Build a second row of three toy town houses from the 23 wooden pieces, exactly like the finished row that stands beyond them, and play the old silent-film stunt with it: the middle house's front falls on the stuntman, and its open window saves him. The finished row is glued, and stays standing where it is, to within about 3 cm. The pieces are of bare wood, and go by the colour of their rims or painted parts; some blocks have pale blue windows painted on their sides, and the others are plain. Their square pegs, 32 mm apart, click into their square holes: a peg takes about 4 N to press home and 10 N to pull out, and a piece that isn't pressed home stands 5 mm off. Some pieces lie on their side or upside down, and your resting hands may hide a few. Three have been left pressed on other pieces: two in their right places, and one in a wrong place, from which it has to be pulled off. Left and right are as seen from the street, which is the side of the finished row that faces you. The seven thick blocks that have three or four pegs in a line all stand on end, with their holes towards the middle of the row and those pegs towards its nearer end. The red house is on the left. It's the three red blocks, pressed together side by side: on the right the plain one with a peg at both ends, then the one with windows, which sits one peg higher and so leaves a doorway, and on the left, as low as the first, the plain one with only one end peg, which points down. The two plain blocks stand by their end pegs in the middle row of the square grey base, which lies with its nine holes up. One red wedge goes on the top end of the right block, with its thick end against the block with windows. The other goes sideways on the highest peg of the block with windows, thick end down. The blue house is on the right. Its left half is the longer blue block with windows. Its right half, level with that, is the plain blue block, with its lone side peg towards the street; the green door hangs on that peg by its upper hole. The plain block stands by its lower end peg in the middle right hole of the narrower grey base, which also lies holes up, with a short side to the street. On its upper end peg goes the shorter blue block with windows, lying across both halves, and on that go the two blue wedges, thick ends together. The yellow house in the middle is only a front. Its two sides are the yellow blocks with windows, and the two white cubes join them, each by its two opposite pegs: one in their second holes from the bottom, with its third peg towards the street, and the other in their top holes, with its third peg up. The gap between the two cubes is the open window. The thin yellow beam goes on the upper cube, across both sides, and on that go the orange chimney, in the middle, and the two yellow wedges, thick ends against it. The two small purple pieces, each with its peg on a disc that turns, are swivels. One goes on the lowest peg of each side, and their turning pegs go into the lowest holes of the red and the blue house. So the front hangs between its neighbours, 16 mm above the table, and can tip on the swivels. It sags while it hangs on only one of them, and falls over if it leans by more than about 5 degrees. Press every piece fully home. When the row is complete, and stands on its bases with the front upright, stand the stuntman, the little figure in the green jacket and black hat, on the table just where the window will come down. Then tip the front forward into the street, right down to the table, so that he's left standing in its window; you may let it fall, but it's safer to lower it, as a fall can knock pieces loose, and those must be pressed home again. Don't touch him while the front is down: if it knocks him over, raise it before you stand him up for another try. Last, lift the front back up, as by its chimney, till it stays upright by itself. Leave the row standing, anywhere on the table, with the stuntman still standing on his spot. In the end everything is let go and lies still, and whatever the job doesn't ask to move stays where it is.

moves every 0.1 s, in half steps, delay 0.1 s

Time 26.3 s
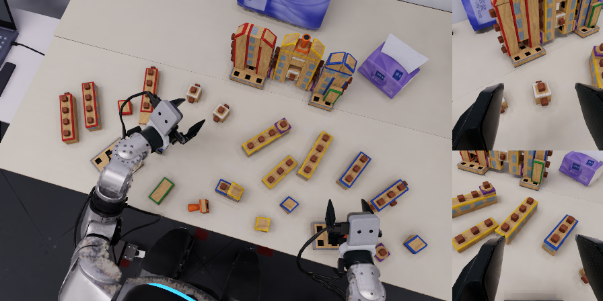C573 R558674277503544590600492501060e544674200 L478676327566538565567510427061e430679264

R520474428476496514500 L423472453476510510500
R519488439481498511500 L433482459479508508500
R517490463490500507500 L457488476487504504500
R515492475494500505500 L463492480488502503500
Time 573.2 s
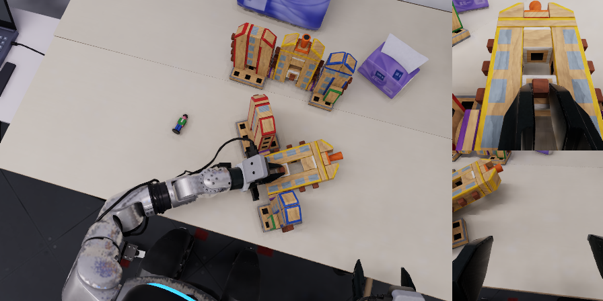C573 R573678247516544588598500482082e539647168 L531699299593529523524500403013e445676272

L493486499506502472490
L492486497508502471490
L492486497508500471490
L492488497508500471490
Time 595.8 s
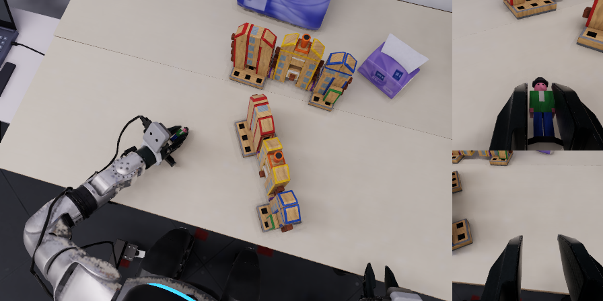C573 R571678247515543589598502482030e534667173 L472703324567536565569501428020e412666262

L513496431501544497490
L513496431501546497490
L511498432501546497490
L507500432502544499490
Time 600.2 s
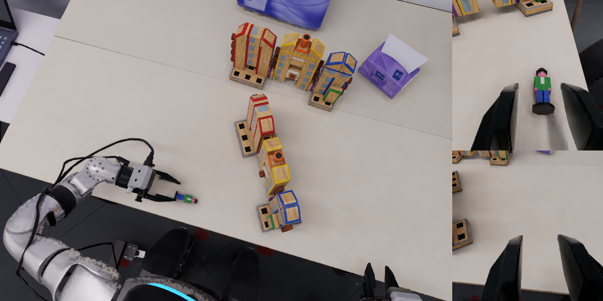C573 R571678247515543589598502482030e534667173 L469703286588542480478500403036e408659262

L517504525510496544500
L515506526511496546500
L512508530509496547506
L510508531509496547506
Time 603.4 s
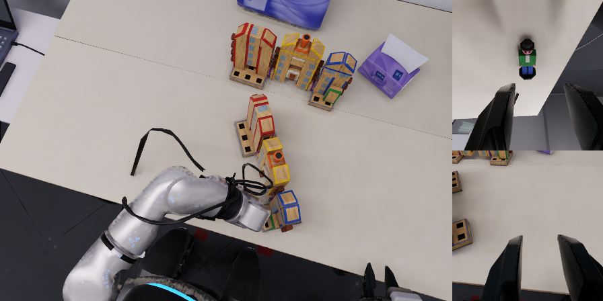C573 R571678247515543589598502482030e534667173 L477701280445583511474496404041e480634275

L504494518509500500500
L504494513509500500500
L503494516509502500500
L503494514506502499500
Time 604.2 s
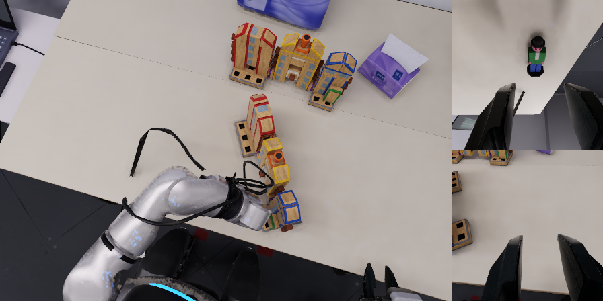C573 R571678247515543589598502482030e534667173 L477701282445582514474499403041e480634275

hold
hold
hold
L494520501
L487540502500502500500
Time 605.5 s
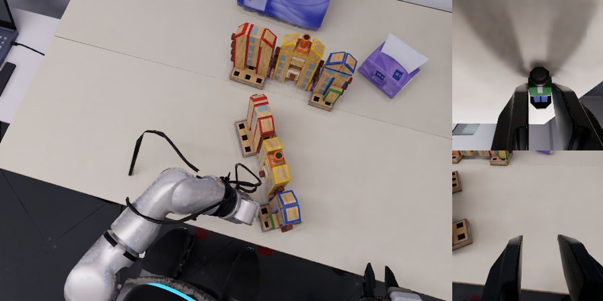C573 R571678247515543589598502482030e534667173 L473712284446582517472501404019e479641276

L496504495498498501482
L497504495498498501482
L497496495
L497488495
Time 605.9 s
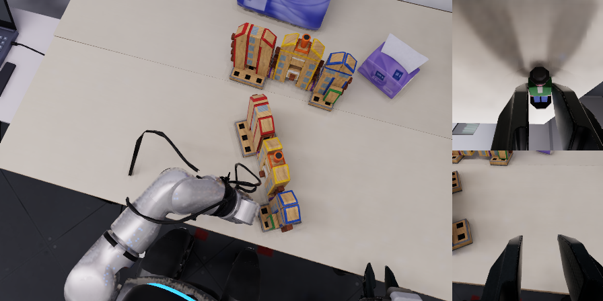C573 R571678247515543589598502482030e534667173 L473712284446582517472501404019e479640276

L498474496
L499462498
L503460505500500491490
L505462511501496479490
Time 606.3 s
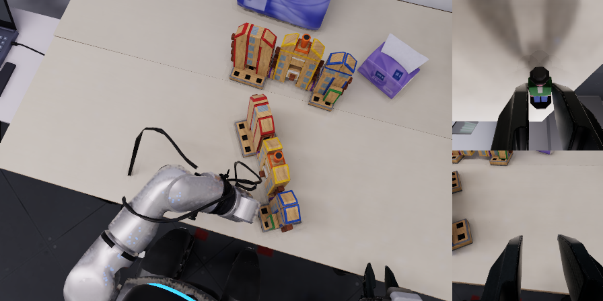C573 R571678247515543589598502482030e534667173 L473707284446583515473501404019e477637277

L511472523499494467490
L518484527499494461490e444458527
L524492535501494457490
L527494542503496456490
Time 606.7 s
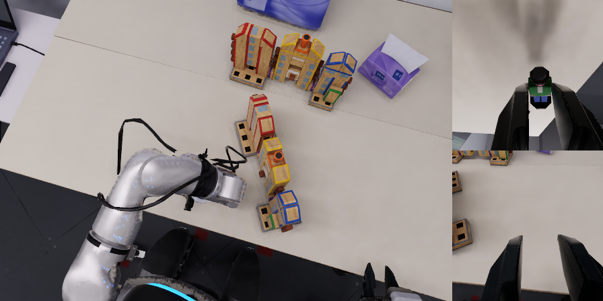C573 R571678247515543589598502482030e534667173 L474703288462592512481505402019e468630282

L528494549503496456490
L533492549502498454490
L534492548504498454490e434502515
L534494548504496454490e435508512
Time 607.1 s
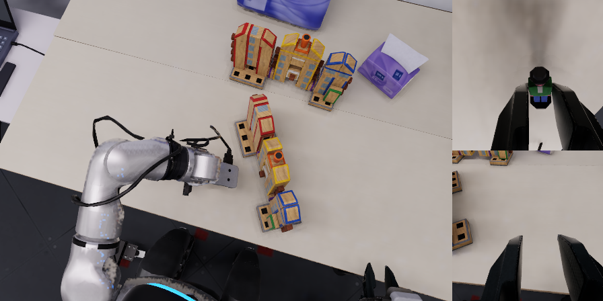C573 R571678247515543589598502482030e534667173 L477703297486598511490510401019e456627285

L540492545504496454490
L548488543504498454490
L555486531504496454490
L560484526504494454490
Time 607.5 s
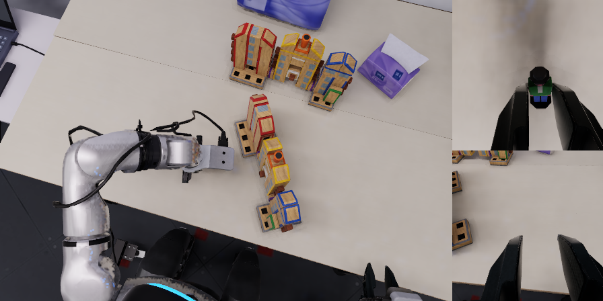C573 R571678247515543589598502482030e534667173 L481703304511599511498511401019e446629287

L563484511503494452490
L566482499503494452490
L565480484503494452490
L566480472502494450490
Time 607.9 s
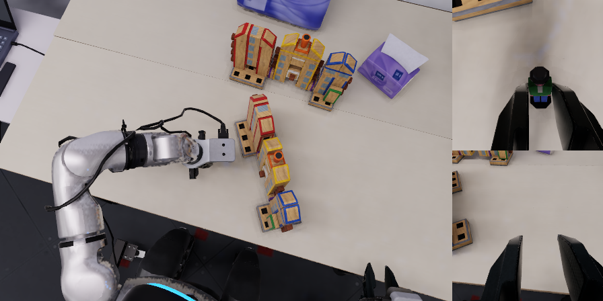C573 R571678247515543589598502482030e534667173 L489703306535593514507512401019e440632287

L563478469502494450490
L564476467501494448490
L562474467501494448490
L559474471502494450490
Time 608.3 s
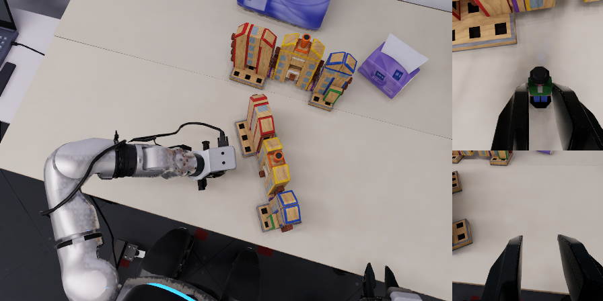C573 R571678247515543589598502482030e534667173 L497702300558580516516509402019e434637286

L545474482505498464490
L540474487504498467490
L538478486505498469490
L535482485503498470490
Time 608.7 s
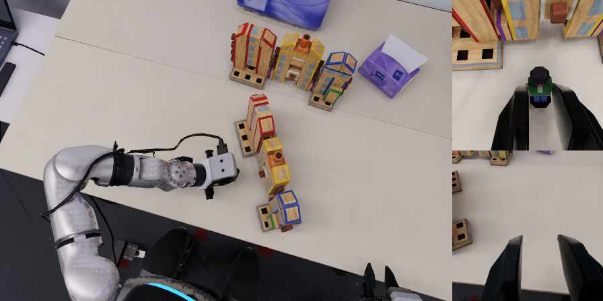C573 R571678247515543589598502482030e534667173 L503702297571568519521504402019e432642285

L531478487504500476490e493528495
L527484491505500478490e495528494
L523488493506500479490
L522490496506502479490
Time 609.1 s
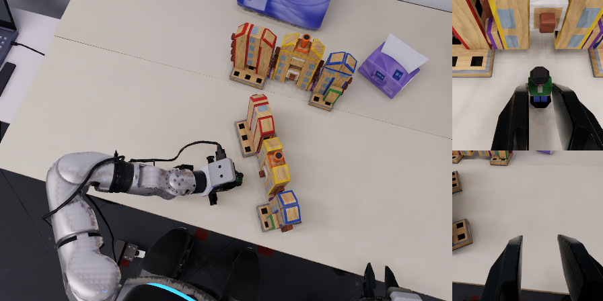C573 R571678247515543589598502482030e534667173 L506702294578559520524501403019e431647284

L520494499505500482490
L519494497503500483490
L515490499503500488490
L512486501505502491490
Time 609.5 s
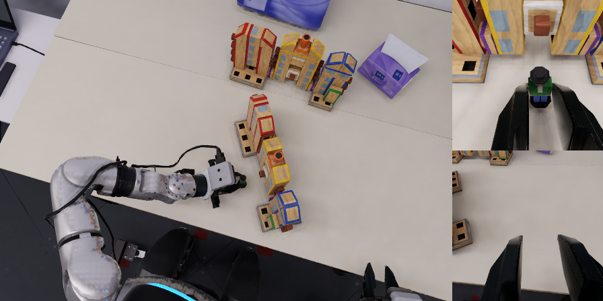C573 R571678247515543589598502482030e534667173 L507704294582553521525500403019e431651284

L511484499504502494490
L510486497
L508490498
L505494497
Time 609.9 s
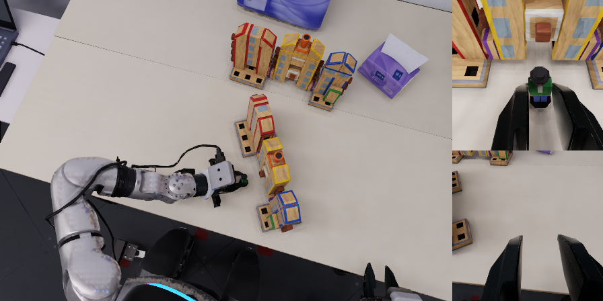C573 R571678247515543589598502482030e534667173 L508703294583551522525501403019e431652283

L503496496
hold
hold
hold
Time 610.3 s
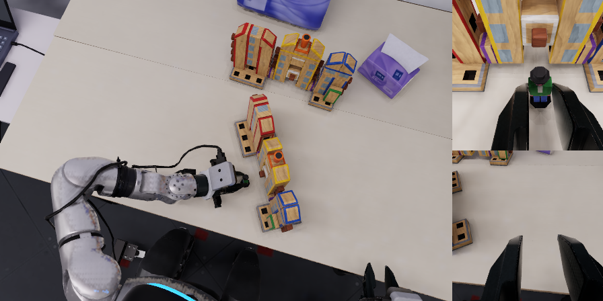C573 R571678247515543589598502482030e534667173 L509702293584550521524501403019e431652283

hold
L498506501505500502490
L496510500510498502490
L496514500512498503490
L495514498512500503490
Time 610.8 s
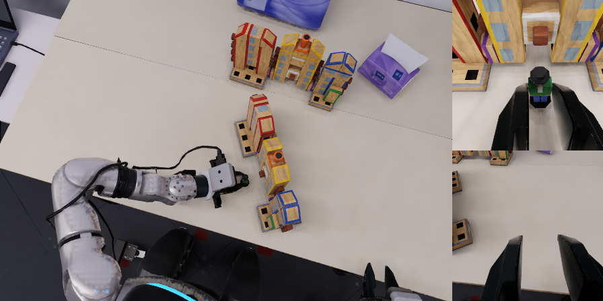C573 R571678247515543589598502482030e534667173 L508703294583550524525504403019e431652283

L497512499507500501490
L497514499
L498512501
L498510501
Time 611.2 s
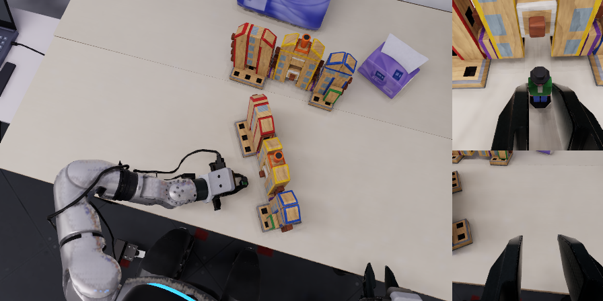C573 R571678247515543589598502482030e534667173 L508705293583549526525508404019e431654283

L499506503
L498506501
L498506501501500502518
L498504501501500502518
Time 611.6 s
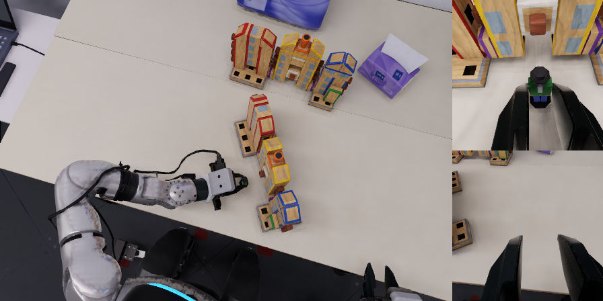C573 R571678247515543589598502482030e534667173 L508705293583549526525508404020e431654283

L498504501501500502514
hold
hold
hold
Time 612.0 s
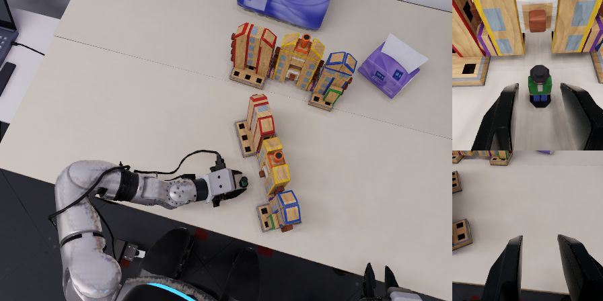C573 R571678247515543589598502482030e534667173 L508706293583549526525509404035e431654283

hold
L492490497
L482480495
L470462488
L463450483
L478426482497504490500
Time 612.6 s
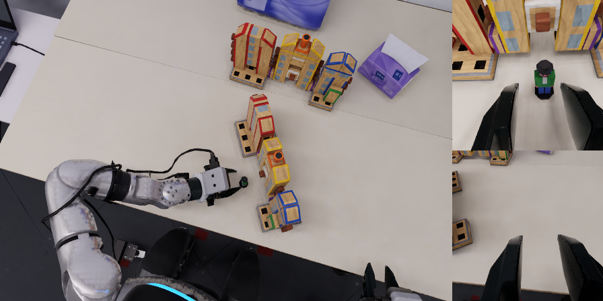C573 R571678247515543589598502482030e534667173 L504702294582549528526510404035e428650282

L499406485497504481500
L525386492496504473500
L537376498495504471500
L543372501494504470500
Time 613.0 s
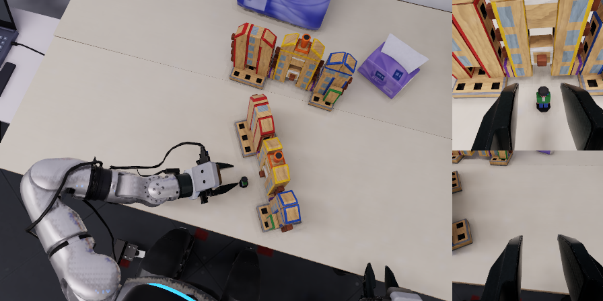C573 R571678247515543589598502482030e534667173 L504685293588540527526508404035e422642281

L540374505495504471500
L548396508494502474500
L557416512495502476500
L539454512497500484500e524510513
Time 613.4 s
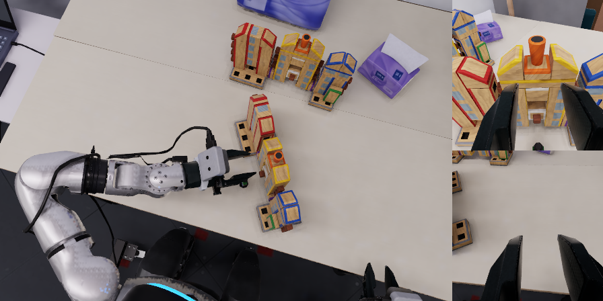C573 R571678247515543589598502482030e534667173 L512665294594525523523503403035e423637281

L516476514498496492500e507510505
L502490508
L502492504
L499496503
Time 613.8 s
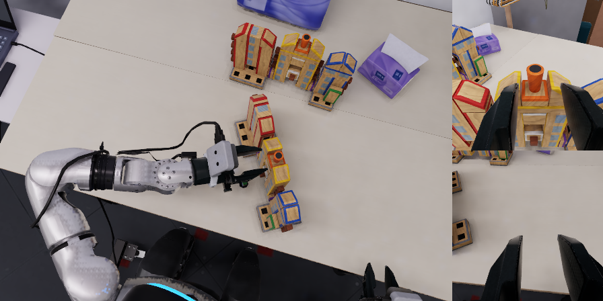C573 R571678247515543589598502482030e534667173 L516661295595521523523501403035e426638283

L499496503
hold
hold
hold
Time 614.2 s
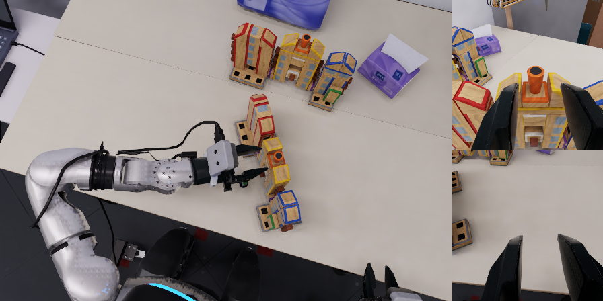C573 R571678247515543589598502482030e534667173 L516660295595520523524501403035e426638283

hold
L514506506
L527510509
L527510509
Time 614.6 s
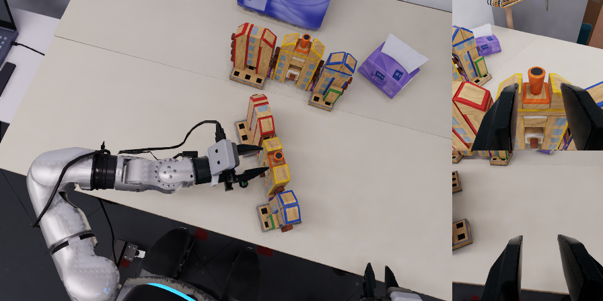C573 R571678247515543589598502482030e534667173 L517661295595520523524500403035e427639283

L522506509
L521504507
L521502506
L519500506
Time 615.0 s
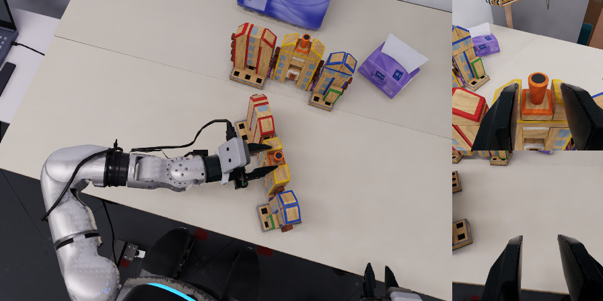C573 R571678247515543589598502482030e534667173 L522662297595521523524499403035e431641285

L512498503
L512498503
L514500502
L517500503
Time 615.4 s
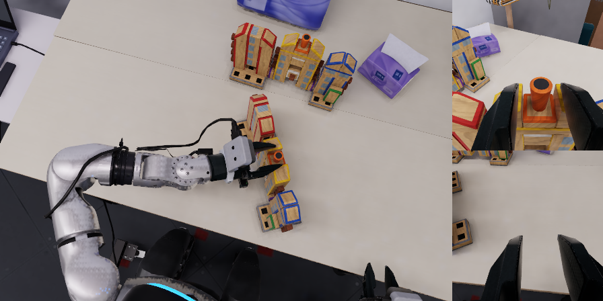C573 R571678247515543589598502482030e534667173 L524663297595521524524499403035e434641286

L512498501503500501495
L507496501503500501495
L504496498503502501494
L504496498500502500494
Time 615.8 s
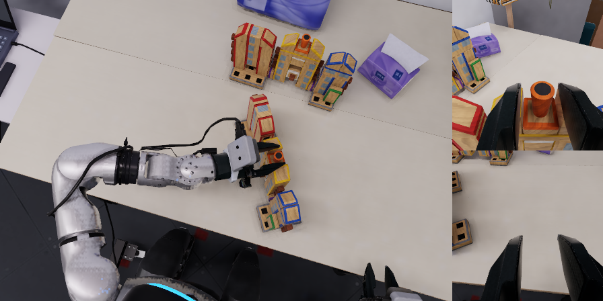C573 R571678247515543589598502482030e534667173 L525663298595521524525500403031e435642286

L504496498500502500494
L504494498502502499494
L501496497502502499494
L501498497502500499494
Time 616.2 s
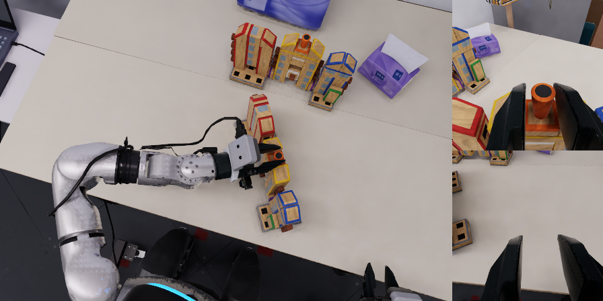C573 R571678247515543589598502482030e534667173 L525663298595521524524500403022e435641286

L502498499500500500494
L499498503500498500494
L499498503500498500495
L500498500502500499495
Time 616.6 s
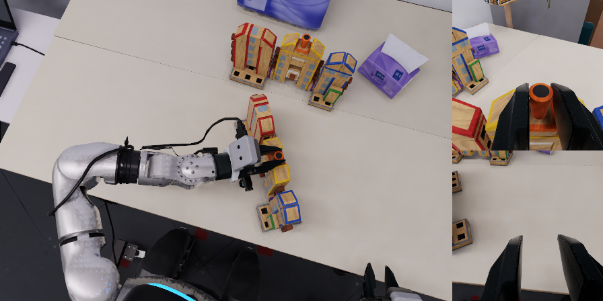C573 R571678247515543589598502482030e534667173 L526663298595521523524500403018e436641286

L499498503502500499507
hold
hold
hold
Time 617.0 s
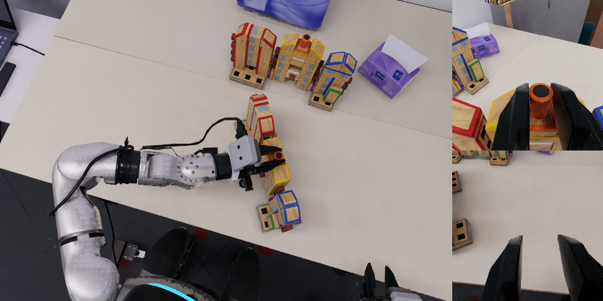C573 R571678247515543589598502482030e534667173 L526663298595521523524500403018e435641286

L497498499
L496498500
L490500498
L486500498500498500500
L480500496
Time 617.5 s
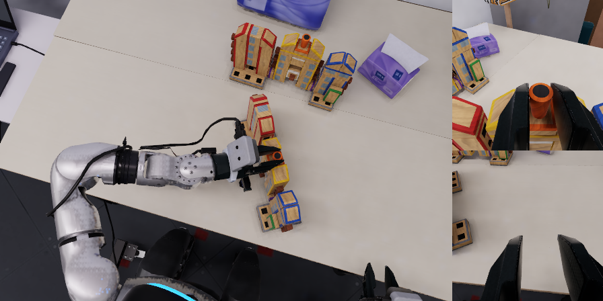C573 R571678247515543589598502482030e534667173 L524663297595522523524500403018e434641286

L478502495499498503500
L472502494
L467504492499500503500
L463506489497500504500
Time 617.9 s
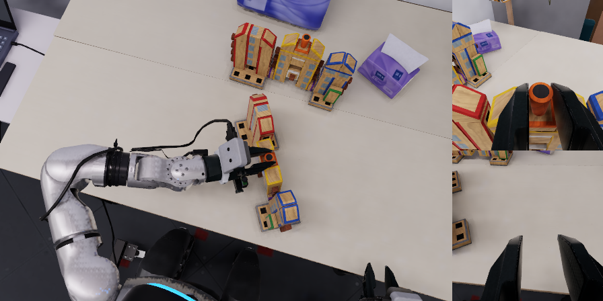C573 R571678247515543589598502482030e534667173 L520664297594523524525501403019e430640285

L461508488
L457512485497502504500
L455514484
L454520483499502503500
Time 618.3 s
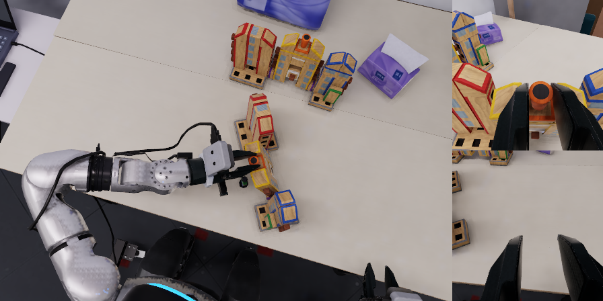C573 R571678247515543589598502482030e534667173 L512665295594526524525500403019e424639282

L453524481497502504500
L453528481498502505500
L452532479498502505500
L452538479498502505500
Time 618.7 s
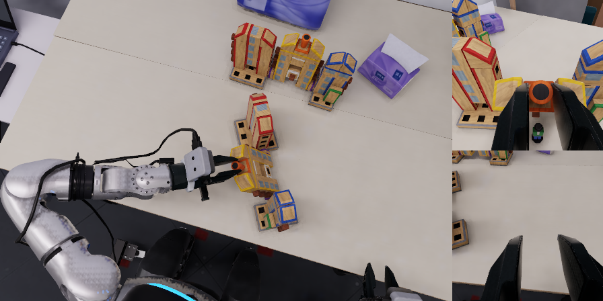C573 R571678247515543589598502482030e534667173 L503669294593528525525501403019e417637277

L452542479495502504500
L456548479495504504500
L458552478495504504500
L462556481496504506500
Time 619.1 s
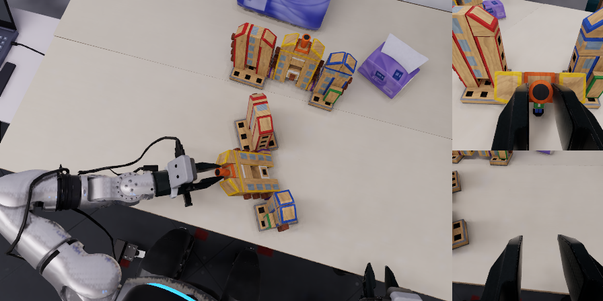C573 R571678247515543589598502482030e534667173 L495676292592531525526501403019e412637272

L461562479495504507500
L463568480495504509500
L466572481494502510500
L473572482494502510500
